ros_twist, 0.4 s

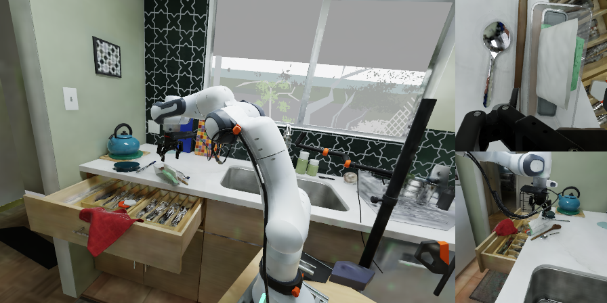R 701 -69 123, 2 1 -100, 1 100 1, 89. Camera -120 500 484, 58 -77 -27, -77 -62 11

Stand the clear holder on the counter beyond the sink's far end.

twist: {linear: {x: 0.015, y: 0.016, z: 0.000}, angular: {x: 0.00, y: 0.00, z: -0.01}}
gripper: {position: 0.089}
